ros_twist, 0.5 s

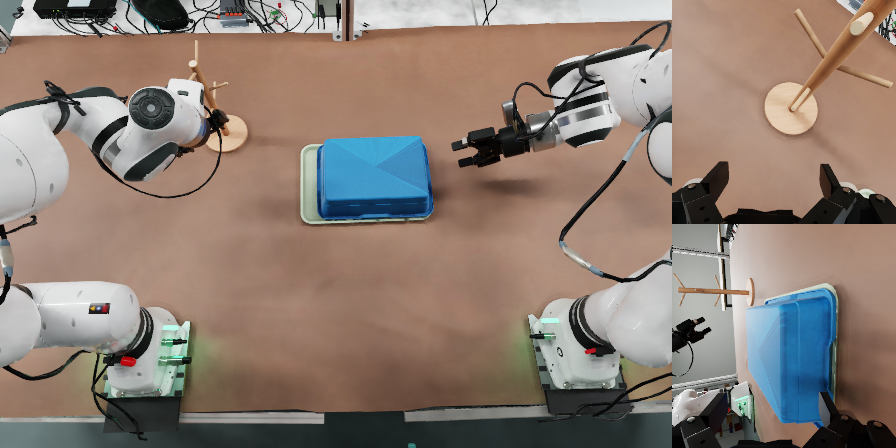R 423 -262 134, -3 91 -42, 1 -42 -91, 89. L 454 366 203, 45 8 -89, 54 -81 20, 89. Camera -116 36 1043, 37 1 -93, -2 -100 -2

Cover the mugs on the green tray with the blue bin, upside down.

right_twist: {linear: {x: -0.001, y: 0.000, z: 0.000}, angular: {x: 0.00, y: 0.00, z: 0.00}}
right_gripper: {position: 0.089}
left_twist: {linear: {x: 0.000, y: 0.000, z: 0.000}, angular: {x: 0.00, y: 0.00, z: 0.00}}
left_gripper: {position: 0.089}
